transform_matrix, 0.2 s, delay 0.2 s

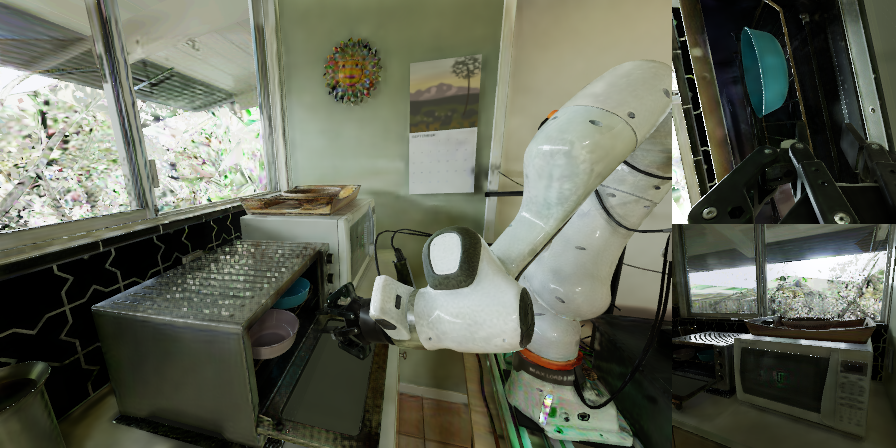R 446 235 167, 91 -24 -35, -31 19 -93, 34. Camera 240 662 476, 37 -90 -22, -93 -37 -4
matrix: -0.287 -0.306 0.908 0.446 -0.953 0.186 -0.239 0.235 -0.096 -0.934 -0.345 0.167; gripper: 0.034

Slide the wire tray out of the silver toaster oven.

matrix: -0.160 -0.219 0.962 0.452 -0.982 0.131 -0.133 0.242 -0.097 -0.967 -0.236 0.165
